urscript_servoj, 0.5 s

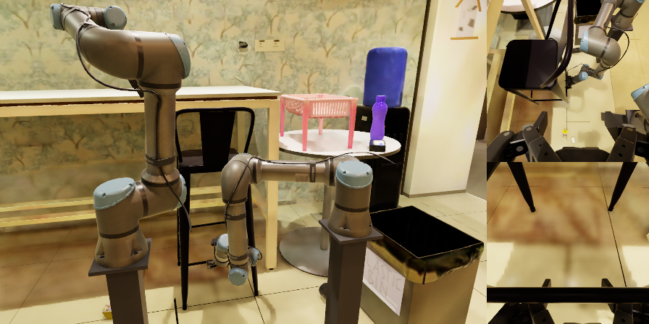R joints -24 -181 -91 21 59 59, 477 28 199, 60 2 -80, 4 -100 1, 76. L joints -65 -79 -82 -119 67 116, 412 314 1076, 0 -44 -90, -100 -1 0, 87. Camera -903 191 1160, 94 -20 -28, -21 -98 -1
servoj([-0.4114, -3.1628, -1.5967, 0.3611, 1.0243, 1.0221]) # right
rq_move(33) # right
servoj([-1.1355, -1.3794, -1.4256, -2.0798, 1.1747, 2.0252]) # left
rq_move(2) # left

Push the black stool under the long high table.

servoj([-0.4700, -3.1694, -1.5279, 0.3337, 1.0411, 0.9591]) # right
rq_move(35) # right
rq_move(1) # left
